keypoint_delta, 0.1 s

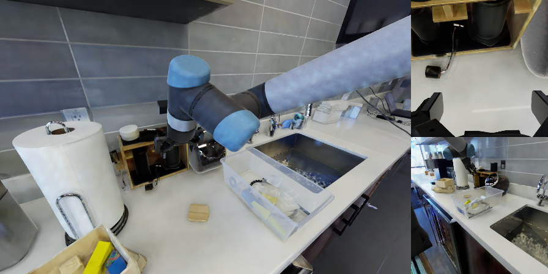R -85 270 427, -20 88 44, 90 -1 43, 85. Camera 636, 1 45 89, 100 -2 0

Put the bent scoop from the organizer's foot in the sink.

R433554446484489500474491517
